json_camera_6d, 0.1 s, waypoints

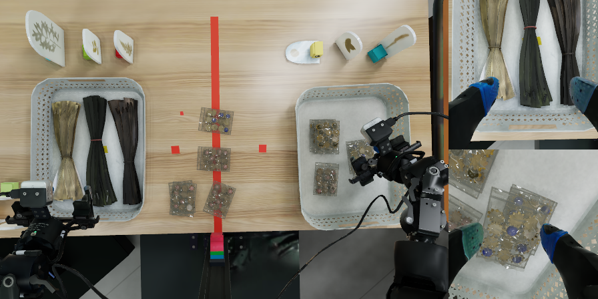R 327 11 797, -15 -18 97, 87 -48 4, 54. L -316 83 697, -1 -58 82, 100 0 1, 70. Camera 855, 1 0 -100
{"right": {"position": [0.327, 0.011, 0.797], "rotation": [-0.464, -0.855, -0.233, 0.874, -0.485, 0.040], "gripper": 0.054}, "left": {"position": [-0.316, 0.083, 0.697], "rotation": [0.001, -0.818, -0.575, 1.000, -0.004, 0.008], "gripper": 0.070}}

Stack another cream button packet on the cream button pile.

{"right": {"position": [0.335, 0.009, 0.805], "rotation": [-0.461, -0.857, -0.230, 0.875, -0.482, 0.040], "gripper": 0.015}, "left": {"position": [-0.317, 0.083, 0.697], "rotation": [0.001, -0.819, -0.574, 1.000, -0.004, 0.007], "gripper": 0.070}}
